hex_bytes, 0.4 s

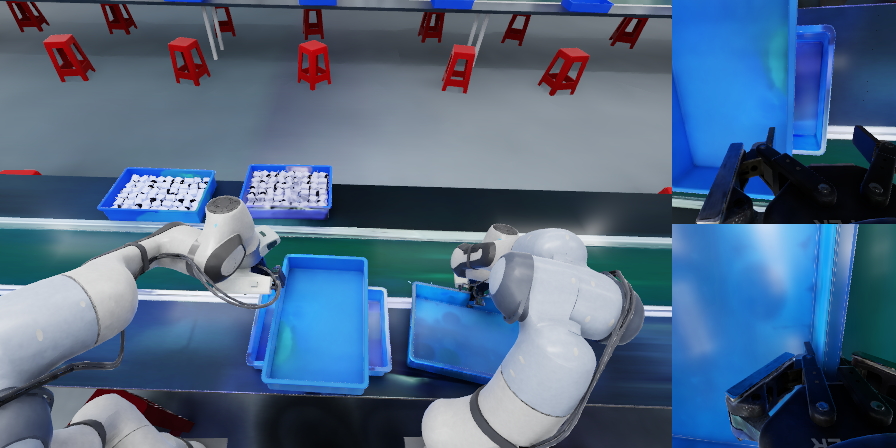R 489 1051 575, -3 99 -16, 19 16 97, 10. L -195 827 483, 9 100 -2, -100 9 3, 87. Camera 1078, 1 74 67, 100 -2 0

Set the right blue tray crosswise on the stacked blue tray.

7FD7DE745800800800FFF791AA66D67F57FF7FB00C
